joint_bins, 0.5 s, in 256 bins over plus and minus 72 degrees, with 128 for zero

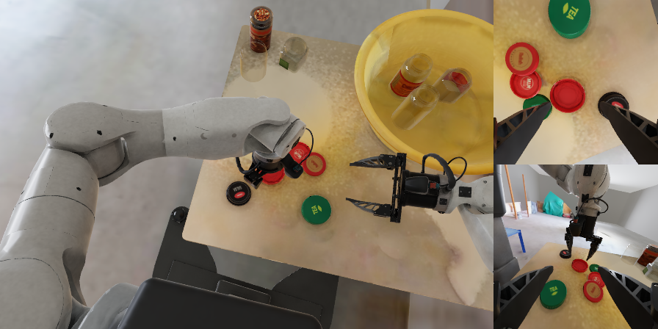R joints -58 -26 32 -74 51 -35 73, 354 -199 152, 0 96 -29, 99 5 16, 76. L joints 25 -70 0 -87 15 40 -76, 376 -1 65, -1 -1 -100, -88 47 0, 82. Camera 103 -9 860, 32 7 -94, 22 -98 0

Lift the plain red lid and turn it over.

128 128 128 128 128 128 128 237 128 124 129 135 128 122 130 255
